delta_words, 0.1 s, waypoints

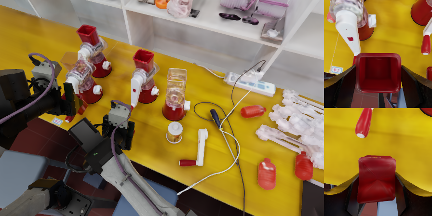R -143 597 244, 17 62 76, 96 6 -26, 51. L -314 491 320, 19 57 80, 97 -1 -23, 71. Camera 701, 0 86 51, 100 0 0

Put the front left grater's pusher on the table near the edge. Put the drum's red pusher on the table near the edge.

R down 33 near 8 tipnear 2 tipright 5 close 5 L right 5 down 26 near 5 tipaway 5 ccw 1 tipright 1 close 6
